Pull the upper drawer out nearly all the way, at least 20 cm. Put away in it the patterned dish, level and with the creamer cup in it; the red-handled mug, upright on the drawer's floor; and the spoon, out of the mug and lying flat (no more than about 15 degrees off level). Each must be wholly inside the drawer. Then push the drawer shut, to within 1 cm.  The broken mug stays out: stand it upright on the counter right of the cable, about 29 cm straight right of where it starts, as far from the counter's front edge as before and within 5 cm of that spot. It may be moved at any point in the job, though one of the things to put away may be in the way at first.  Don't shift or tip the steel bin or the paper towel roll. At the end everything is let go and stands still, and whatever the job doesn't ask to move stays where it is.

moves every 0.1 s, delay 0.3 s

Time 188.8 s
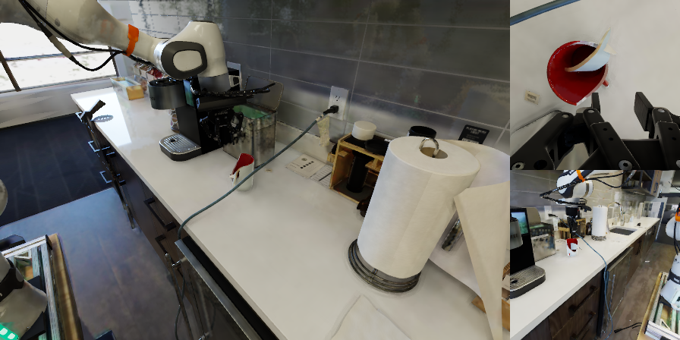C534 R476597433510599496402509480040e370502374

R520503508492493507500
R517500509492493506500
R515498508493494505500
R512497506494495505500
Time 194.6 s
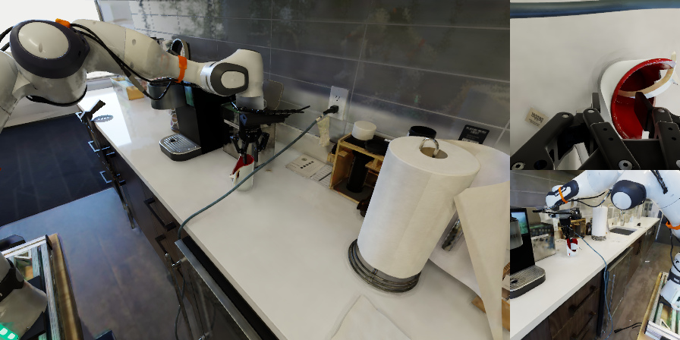C534 R494616436500598482409492460040e392528388

R503500503500499500472
R502498502500500500482
R501499501500500500491
R500493500500500500492
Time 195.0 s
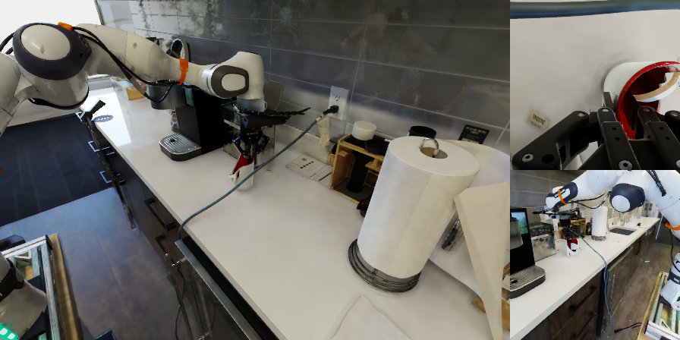C534 R495617436501598482409493459014e392529389

R500488499500501501492
R498477497
R496467496
R492459493
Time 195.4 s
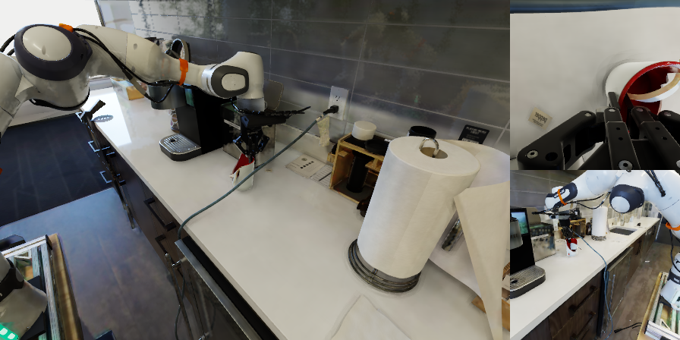C534 R495617437501598482409494459009e392530389

R487454491
R486462492
R486472492
R488483492
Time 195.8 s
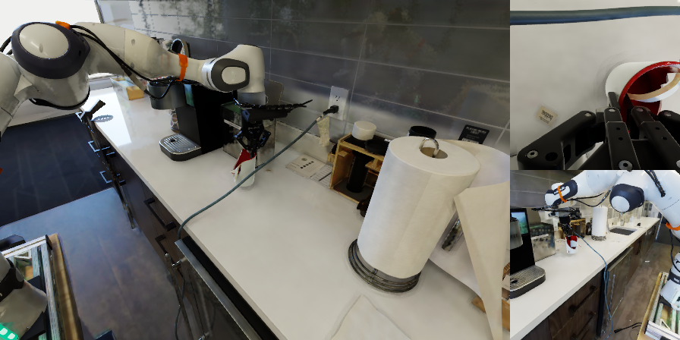C534 R497611436502598482409495459009e392529388

R490491491
R490493490
R491493490
R491494492
